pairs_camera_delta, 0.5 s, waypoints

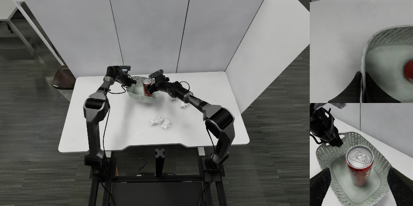R -16 -119 969, -52 -24 82, 77 -54 32, 80. L -171 -122 1107, 23 25 94, 95 14 -27, 3. Camera 1007, -1 -52 -86

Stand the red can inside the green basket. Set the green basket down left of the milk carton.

R: position x=+9 y=+4 z=-20 rotation rx=-1.1 ry=+1.1 rz=-0.8 grip=+1 | L: position x=+0 y=+1 z=+2 rotation rx=+0.0 ry=+0.1 rz=-0.3 grip=-3
